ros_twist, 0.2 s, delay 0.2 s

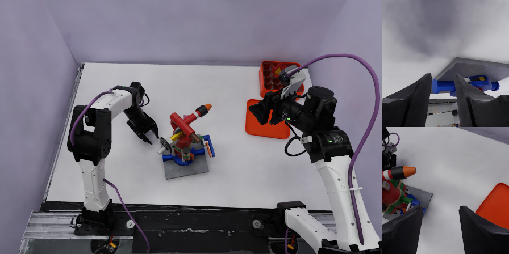R 285 -193 338, 78 54 -32, 52 -84 -16, 45. L 330 164 38, -8 -25 -96, 63 -76 15, 29. Camera -166 15 965, 51 0 -86, 0 -100 0

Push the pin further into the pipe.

right_twist: {linear: {x: 0.000, y: 0.000, z: 0.000}, angular: {x: 0.00, y: 0.00, z: 0.00}}
right_gripper: {position: 0.045}
left_twist: {linear: {x: -0.025, y: 0.008, z: 0.003}, angular: {x: -0.34, y: -0.23, z: -0.60}}
left_gripper: {position: 0.028}
